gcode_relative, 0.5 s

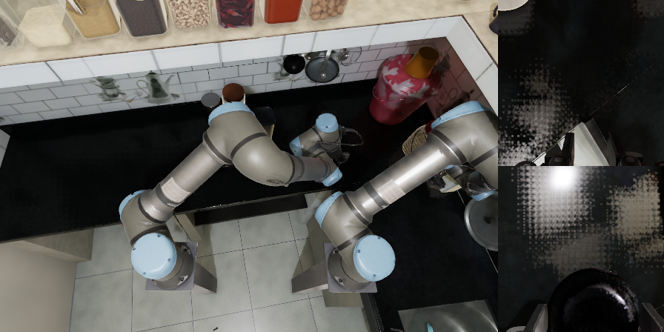R 383 -664 75, -20 50 -84, -2 86 51, 82. L 463 -350 169, -4 -38 -93, -35 -86 36, 33. Camera -126 43 1276, 46 0 -89, 1 -100 0

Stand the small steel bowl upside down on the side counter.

T1 G91 G1 X-11.8 Y-59.2 Z-23.0 A-25.0 B8.8 C-24.4 S41.4
T2 G91 G1 X28.2 Y94.5 Z-4.8 A21.3 B-3.0 C-9.2 S32.5
